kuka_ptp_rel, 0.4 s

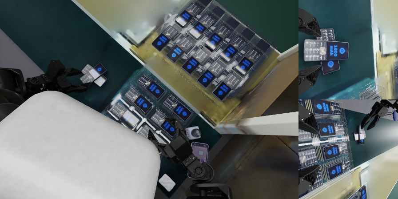R joints 20 -54 18 -148 -13 38 38, 226 -40 171, 14 77 -63, 98 -18 0, 70. L joints 85 50 16 -129 45 0 17, 157 359 49, 64 -7 -77, -11 -99 0, 64. Camera 183 -34 891, 13 12 -99, 69 -73 0

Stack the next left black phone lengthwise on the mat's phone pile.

R: GRIP(71.1)
L: PTP_REL {A1 -3.80, A2 -0.13, A3 -3.44, A4 -2.22, A5 -11.42, A6 1.84, A7 -10.59}
L: GRIP(64.6)
